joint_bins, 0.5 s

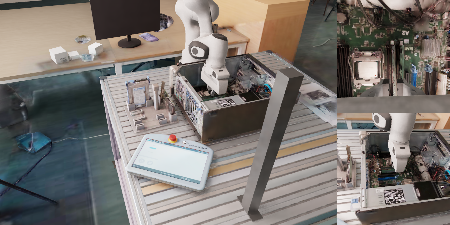R joints -10 19 28 -151 -65 167 -5, 348 195 75, 11 -1 -99, 76 65 7, 12. Camera 1487 402 812, -74 -28 -60, -36 93 0

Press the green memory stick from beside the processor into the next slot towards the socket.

129 128 127 128 129 128 127 41
